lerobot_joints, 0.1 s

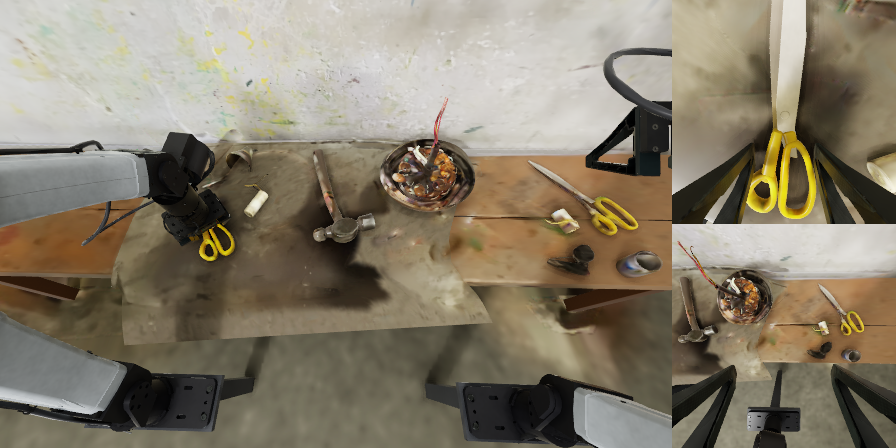R joints -12 78 97 -83 -7 -11, 281 -348 304, 46 3 -89, 2 -100 -3, 98. L joints -6 103 59 -38 -9 -45, 327 302 15, 14 14 -98, 63 -77 -2, 61. Camera 55 0 546, 48 2 -88, 3 -100 -1
{"right_j1.pos": -11.8, "right_j2.pos": 77.8, "right_j3.pos": 97.4, "right_j4.pos": -83.1, "right_j5.pos": -7.2, "right_j6.pos": -11.0, "right_grip.pos": 100, "left_j1.pos": -6.0, "left_j2.pos": 102.7, "left_j3.pos": 58.5, "left_j4.pos": -38.4, "left_j5.pos": -8.7, "left_j6.pos": -44.5, "left_grip.pos": 62}

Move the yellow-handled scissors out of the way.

{"right_j1.pos": -11.8, "right_j2.pos": 77.8, "right_j3.pos": 97.4, "right_j4.pos": -83.1, "right_j5.pos": -7.2, "right_j6.pos": -11.0, "right_grip.pos": 100, "left_j1.pos": -5.8, "left_j2.pos": 102.7, "left_j3.pos": 58.5, "left_j4.pos": -38.0, "left_j5.pos": -8.1, "left_j6.pos": -44.2, "left_grip.pos": 61}
